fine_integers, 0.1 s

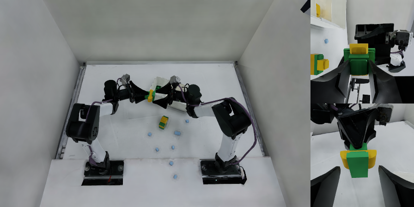R 336 29 190, 18 98 9, 98 -17 -7, 67. L 348 85 187, 34 -94 -9, 3 -9 100, 31. Camera -179 38 963, 52 0 -86, -1 -100 0
33588,2906,18972,-12921,-10023,-13360,6711,34811,8524,18701,16431,2892,2649,3123

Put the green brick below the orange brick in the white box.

33586,2907,19006,-12904,-10023,-13374,6370,34811,8524,18700,16431,2893,2649,0
